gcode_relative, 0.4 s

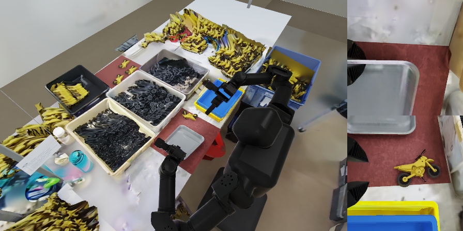R 343 -231 110, 26 32 -91, -3 -94 -34, 31. L 377 142 50, 25 -24 -94, 1 -97 25, 5. Camera 116 506 1132, 33 -46 -82, -82 -58 0

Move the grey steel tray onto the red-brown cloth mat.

T1 G91 G1 X2.8 Y70.1 Z-16.4 A3.3 B0.1 C0.4 S31.4
T2 G91 G1 X-0.4 Y-11.8 Z-26.1 A0.3 B0.2 C0.3 S23.6
